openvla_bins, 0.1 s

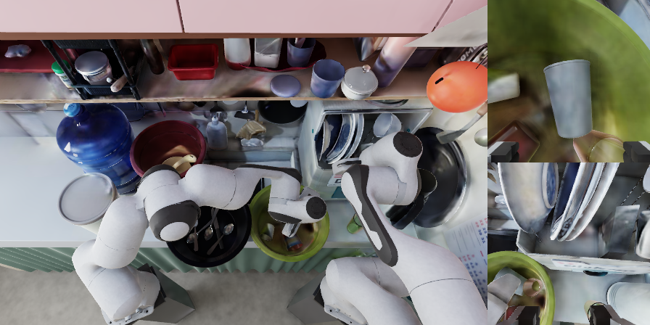R 379 26 949, -3 25 97, 100 -7 5, 36. L 203 201 1151, -7 22 97, 48 -85 23, 77. Camera 1233, 0 -51 -86

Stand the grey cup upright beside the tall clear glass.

128 128 128 128 128 128 122 129 128 128 128 128 128 254
